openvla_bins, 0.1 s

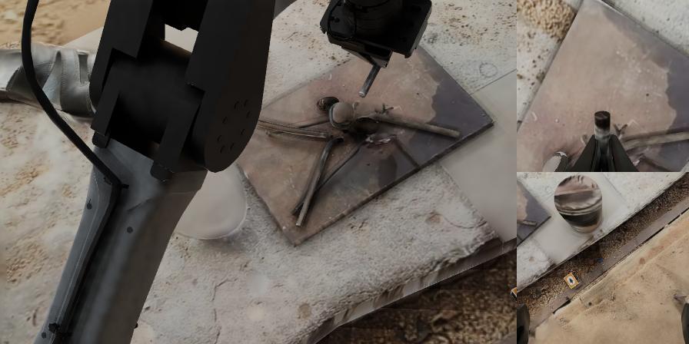R 353 -71 339, 20 4 98, 97 10 -21, 98. L 142 -136 765, 24 34 91, 87 35 -36, 8. Camera 701, -13 -47 -87

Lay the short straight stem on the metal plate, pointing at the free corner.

128 128 128 128 128 128 255 128 128 129 128 127 128 0
